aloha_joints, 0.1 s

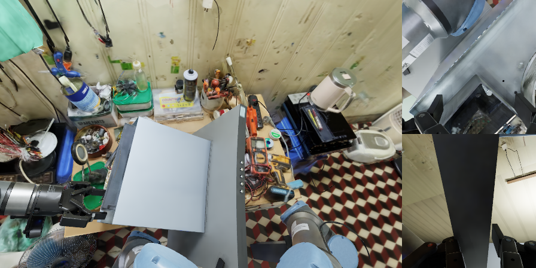R joints 29 -127 -82 -177 62 44, 55 42 331, 79 -47 39, 25 83 50, 39. L joints -33 -74 -108 -143 68 -53, 266 361 335, -11 -84 -53, 82 22 -52, 87. Camera 122 165 979, 46 -16 -87, -17 -98 9
[-0.583, -1.297, -1.890, -2.497, 1.195, -0.929, 1.00, 0.510, -2.213, -1.439, -3.088, 1.091, 0.775, 0.45]

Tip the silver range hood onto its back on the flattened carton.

[-0.562, -1.309, -1.884, -2.518, 1.201, -0.910, 1.00, 0.519, -2.204, -1.464, -3.093, 1.080, 0.772, 0.00]
